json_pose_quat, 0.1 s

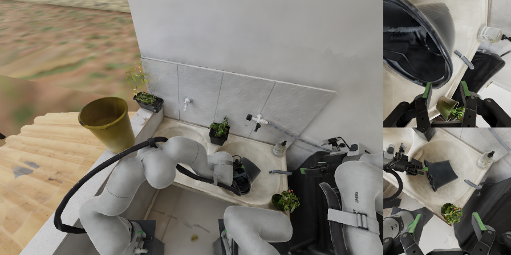R 191 -569 440, 44 13 -89, 28 -96 0, 91. L 354 -375 91, 13 -78 -61, 36 -54 76, 57. Camera -117 -41 1072, 66 -1 -75, -1 -100 0
{"right": {"position": [0.191, -0.569, 0.440], "rotation": [0.035, -0.961, -0.139, -0.235], "gripper": 0.091}, "left": {"position": [0.354, -0.375, 0.091], "rotation": [0.439, 0.877, 0.194, -0.021], "gripper": 0.057}}

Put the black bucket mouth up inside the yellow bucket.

{"right": {"rotation": [0.034, -0.961, -0.139, -0.235]}, "left": {"position": [0.356, -0.373, 0.078], "rotation": [0.428, 0.881, 0.201, -0.015], "gripper": 0.056}}
